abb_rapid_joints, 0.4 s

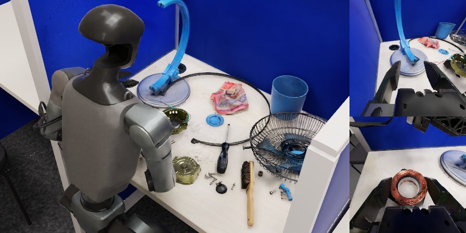R joints -23 -3 51 -13 -11 34 33, 156 145 42, 13 88 -46, 99 -13 3, 69. L joints 5 17 31 -30 -17 30 -40, 272 227 107, 92 -29 -26, -30 -95 1, 50. Camera -477 -667 992, 54 50 -67, 68 -73 0
T_ROB_R: MoveAbsJ [-22.9,-3.1,51.3,-12.7,-11.0,34.4,33.5], vmax, fine, tool0;
T_ROB_R: g_MoveTo 69.0;
T_ROB_L: MoveAbsJ [5.2,17.5,31.3,-29.8,-16.5,29.9,-39.9], vmax, fine, tool0;
T_ROB_L: g_MoveTo 49.6;

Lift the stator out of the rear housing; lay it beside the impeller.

T_ROB_R: MoveAbsJ [-22.8,-2.7,51.8,-12.4,-10.8,35.2,33.9], vmax, fine, tool0;
T_ROB_R: g_MoveTo 27.6;
T_ROB_L: g_MoveTo 49.9;
